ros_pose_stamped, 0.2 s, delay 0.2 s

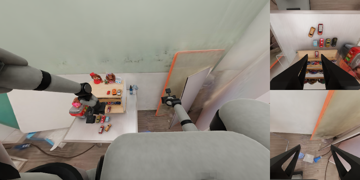R 580 -292 64, 72 -15 -68, 0 -98 22, 89. L 357 307 181, 1 -1 -100, 3 100 -1, 38. Base. Camera 67 61 693, 72 -1 -69, -2 -100 0
right_pose: {position: {x: 0.5798, y: -0.2921, z: 0.0641}, orientation: {x: 0.915, y: 0.041, z: 0.389, w: 0.101}}
right_gripper: {position: 0.0893}
left_pose: {position: {x: 0.3566, y: 0.3073, z: 0.1815}, orientation: {x: 0.016, y: 1.000, z: -0.004, w: 0.004}}
left_gripper: {position: 0.0383}
base: {forward: 0.0000, left: 0.0000, turn_left: 0.000}

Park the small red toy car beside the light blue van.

right_pose: {position: {x: 0.5799, y: -0.2921, z: 0.0640}, orientation: {x: 0.915, y: 0.041, z: 0.389, w: 0.101}}
left_pose: {position: {x: 0.3752, y: 0.2904, z: 0.2804}, orientation: {x: 0.010, y: 1.000, z: -0.006, w: 0.003}}
base: {forward: 0.0000, left: 0.0000, turn_left: 0.002}
